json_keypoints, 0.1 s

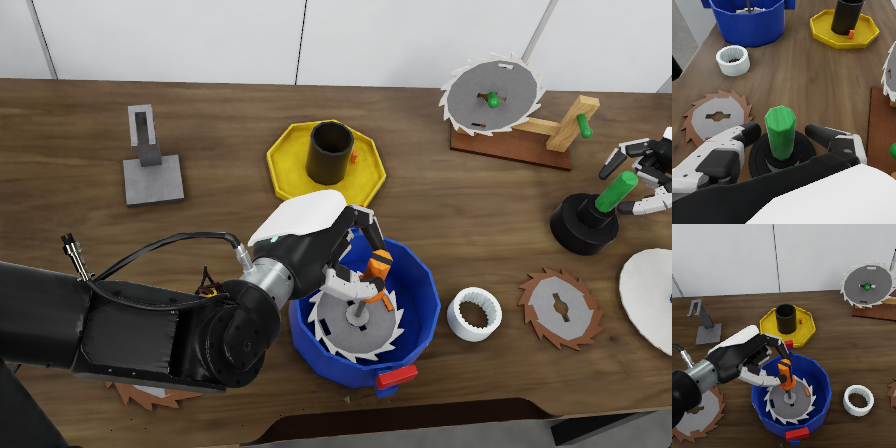R 473 -381 116, -6 81 -58, 100 7 -1, 43, tips -5 109 185, -5 171 180, -14 122 115, -33 124 111, -52 127 109. L 353 10 170, -18 -81 -56, 95 -28 10, 24, tips 9 121 179, 8 164 176, 17 124 114, 36 124 110, 55 128 108. Camera 84 181 724, 50 -20 -84, -16 -98 14
{"right": {"points": [480.1, -478.7, 185.3, 441.9, -383.4, 115.7, 504.7, -379.3, 115.4], "thumb": [-5.5, 108.7, 185.5], "index": [-4.7, 171.1, 180.2], "middle": [-14.2, 122.1, 114.8], "ring": [-33.3, 123.9, 111.1], "little": [-52.1, 127.3, 108.7]}, "left": {"points": [374.4, 107.2, 237.2, 373.9, 3.9, 172.4, 331.9, 16.3, 167.9], "thumb": [9.4, 121.4, 179.1], "index": [7.5, 164.2, 175.8], "middle": [17.2, 123.7, 114.4], "ring": [35.6, 124.1, 110.2], "little": [55.0, 127.9, 108.1]}}

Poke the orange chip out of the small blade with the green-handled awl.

{"right": {"points": [480.7, -476.6, 186.5, 439.0, -381.2, 117.4, 508.8, -376.5, 117.2], "thumb": [-5.5, 109.4, 185.3], "index": [-4.7, 170.6, 180.1], "middle": [-14.1, 122.1, 114.7]}, "left": {"points": [373.0, 104.4, 239.1, 359.4, 5.0, 172.4, 340.5, 11.0, 170.4], "thumb": [9.4, 120.9, 179.3], "index": [7.5, 163.7, 175.6], "little": [55.0, 127.9, 108.0]}}
